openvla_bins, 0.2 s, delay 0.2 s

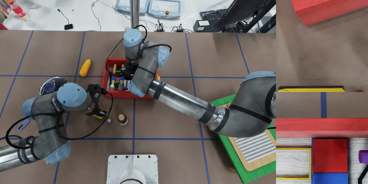R -26 -80 793, -2 45 89, -100 -5 1, 58. L -217 115 703, -1 36 93, 94 33 -12, 43. Camera 788, 1 -36 -93

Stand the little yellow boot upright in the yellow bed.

128 128 128 128 128 128 172 128 128 128 128 128 128 9
